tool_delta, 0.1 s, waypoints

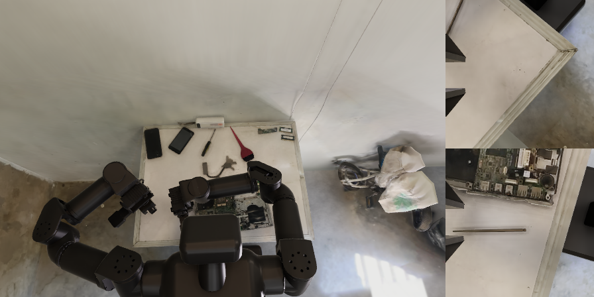R -187 1183 195, -5 100 -1, -96 -5 -29, 31. L -322 1122 200, -1 100 0, -69 0 72, 30. Camera 1247, -1 92 38, 100 1 0

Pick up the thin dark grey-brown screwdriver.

R505505501500500501499 L499499501500500500499
